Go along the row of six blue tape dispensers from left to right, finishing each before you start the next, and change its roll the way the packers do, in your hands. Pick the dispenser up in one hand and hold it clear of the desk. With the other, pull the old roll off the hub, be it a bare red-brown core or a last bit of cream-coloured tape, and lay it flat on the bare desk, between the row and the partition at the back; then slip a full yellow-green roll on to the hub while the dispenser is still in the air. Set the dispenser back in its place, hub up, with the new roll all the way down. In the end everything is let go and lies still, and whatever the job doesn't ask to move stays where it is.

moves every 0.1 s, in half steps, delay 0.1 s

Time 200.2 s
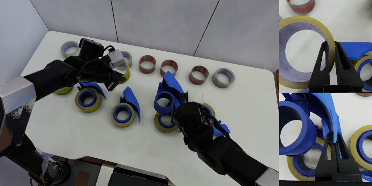C565 R539648305503562578600501495005 L486644329566570528540498409012

L553464450505534495490
L553466450505532495490
L553468448505532493490
L553468448505532493490
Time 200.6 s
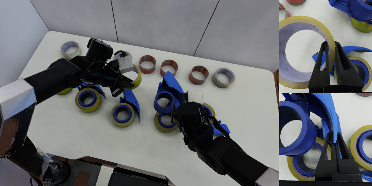C565 R539648305503562578600501495005 L495639319572568513519499402012

L553468448505532495490
L552466446505532495490
L552466446505532493490
L551470449505532493490
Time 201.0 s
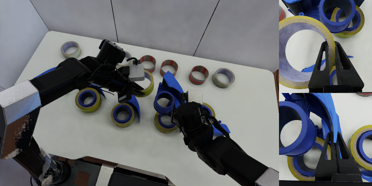C565 R539648305503562578600501495005 L505635308575567498497500400012

L544474454505528495490
L534478466503520495490
L529482472503518495490
L526486476505518495490
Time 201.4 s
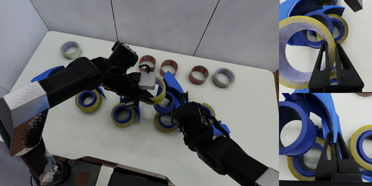C565 R539648305503562578600501495005 L511632301574566487482501402012

L524488479503516493490
L519490484501512496490
L515490485503510495490
L512490489503506495490
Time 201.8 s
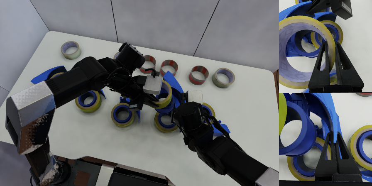C565 R539648305503562578600501495005 L515632298574565481473502404012

L511494492503506495490
L511498494502506498490
L511502492502506498490
L511500494501506496490
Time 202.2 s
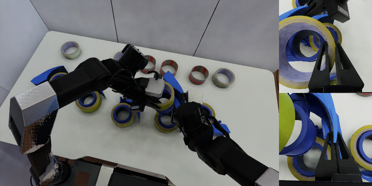C565 R539648305503562578600501495005 L516633297573565479471503404012

L507496494501504496490
L504492497
L504492497
L502492498
L502492498
L502492500
L502494498
L502494500
hold
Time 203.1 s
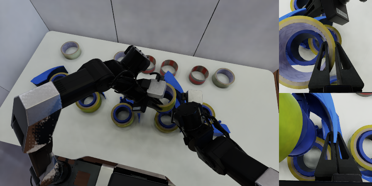C565 R539648305503562578600501495005 L517633296574564478469503405012

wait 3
L504502499
L508506500
L507514505502500498490
L504520509
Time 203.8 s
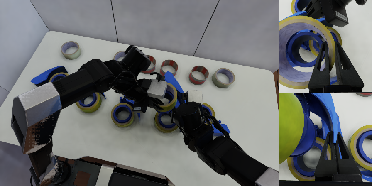C565 R539648305503562578600501495005 L518633296575563479469505405012

L503524505
L507520503
L506516501
L504516501499498504490
